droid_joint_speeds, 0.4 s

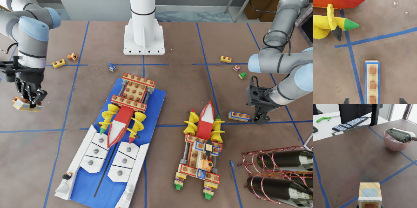R joints 36 -87 114 -86 70 94, 519 -475 148, 55 -41 -73, -54 -84 6, 32. L joints -59 -107 -85 -108 -126 61, 569 506 74, 0 0 -100, -97 22 0, 87. Camera 795 8 705, -42 7 -91, 6 100 5

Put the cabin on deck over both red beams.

[0.15, 0.69, -0.14, -0.59, 0.84, -0.28, 1.00, 0.00, 0.00, 0.00, 0.00, 0.00, 0.00, 0.00]
